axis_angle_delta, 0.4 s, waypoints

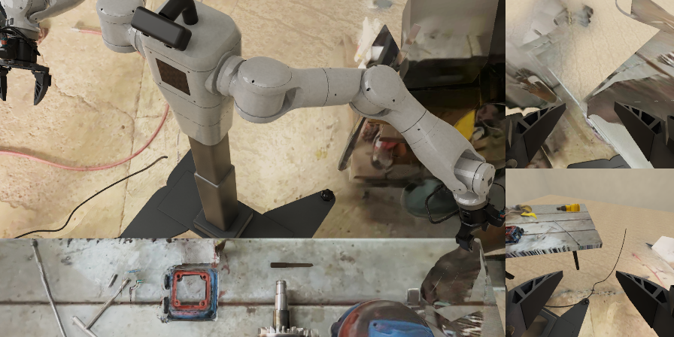R 256 -415 239, 75 30 -59, 39 -92 1, 89. L -140 851 29, 9 53 -84, 98 -17 0, 90. Camera 515 507 1171, -39 -25 -89, -53 85 0

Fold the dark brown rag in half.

left position: 0.0 0.0 -0.4; rotation: 0.56 -0.62 0.54 0.3; gripper: 4.2
